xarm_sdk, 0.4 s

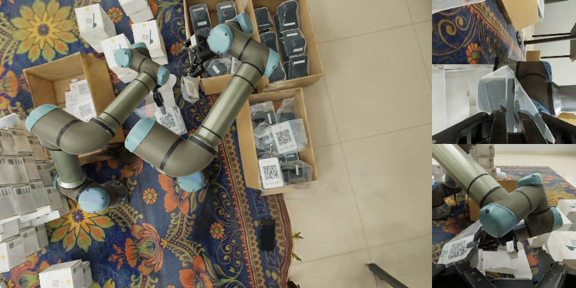R 481 -304 362, -1 81 -59, 100 0 -1, 87. L 355 -158 167, -93 -12 -36, -35 -5 93, 12. Camera 68 -365 1240, 7 -1 -100, -21 -98 0
right.set_servo_cartesian([480.9, -304.1, 362.2, -179.2, -54.0, 89.5])
right.set_gripper_position(845)
left.set_servo_cartesian([354.9, -158.0, 166.9, 110.9, 0.3, -82.6])
left.set_gripper_position(118)

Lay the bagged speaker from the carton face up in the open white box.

right.set_servo_cartesian([480.9, -303.9, 362.3, -179.2, -54.1, 89.5])
right.set_gripper_position(850)
left.set_servo_cartesian([355.2, -159.7, 142.3, 110.9, 0.2, -82.7])
left.set_gripper_position(0)
